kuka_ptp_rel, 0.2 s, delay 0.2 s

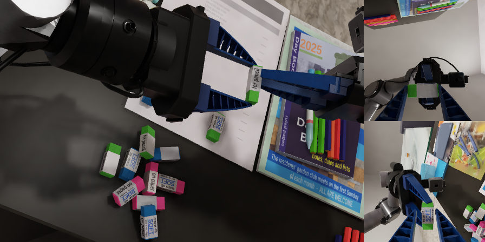R joints -49 -47 42 -67 -133 72 -105, 390 -32 209, -12 94 -33, 23 -29 -93, 28. L joints -16 28 -17 -94 109 55 3, 378 -8 200, 24 -96 -15, 96 21 17, 43. Camera 34 275 708, 43 -36 -83, 25 -83 49

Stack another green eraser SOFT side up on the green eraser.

R: PTP_REL {A1 0.22, A2 0.08, A3 -0.16, A4 0.01, A5 -0.02, A6 -0.11, A7 -0.22}
R: GRIP(10.5)
L: GRIP(32.8)
